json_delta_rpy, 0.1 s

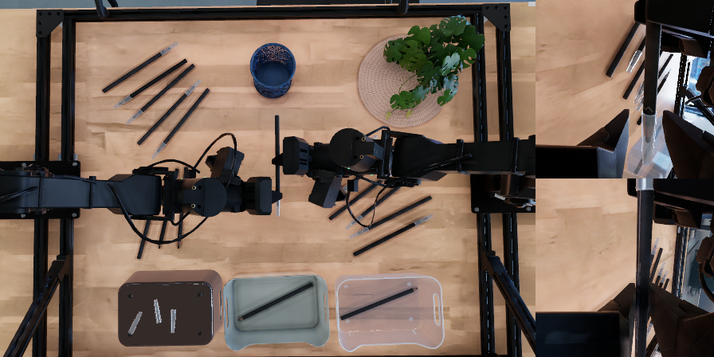R 48 -6 99, 2 85 -52, 2 52 85, 8. L -19 7 102, -1 -85 -53, -1 -53 85, 21. Camera -19 12 859, 4 1 -100, -2 -100 -1

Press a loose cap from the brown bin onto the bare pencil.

{"right": {"position": {"x": -3.0, "y": -0.3, "z": -0.6}, "rotation": {"roll": -0.6, "pitch": 0.0, "yaw": -0.2}, "grip": 0.00}, "left": {"position": {"x": 0.8, "y": 1.5, "z": 0.5}, "rotation": {"roll": -0.1, "pitch": 0.0, "yaw": -0.2}, "grip": 0.30}}
